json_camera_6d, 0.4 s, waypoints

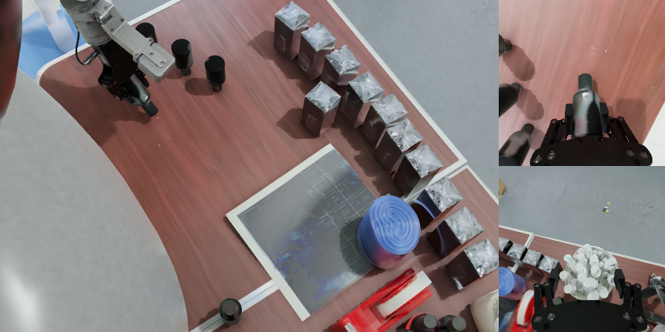R 366 192 633, 54 -36 76, 74 63 -24, 69. L -199 -136 1019, 21 51 83, -59 74 -31, 33. Camera 974, 0 -38 -93
{"right": {"position": [0.366, 0.192, 0.633], "rotation": [0.392, -0.693, -0.605, 0.743, 0.627, -0.237], "gripper": 0.069}, "left": {"position": [-0.199, -0.136, 1.019], "rotation": [0.777, 0.429, -0.460, -0.593, 0.743, -0.310], "gripper": 0.033}}

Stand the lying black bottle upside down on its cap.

{"right": {"position": [0.366, 0.192, 0.633], "rotation": [0.392, -0.693, -0.605, 0.743, 0.627, -0.237], "gripper": 0.069}, "left": {"position": [-0.185, -0.151, 1.020], "rotation": [0.653, 0.670, -0.352, -0.755, 0.608, -0.245], "gripper": 0.000}}
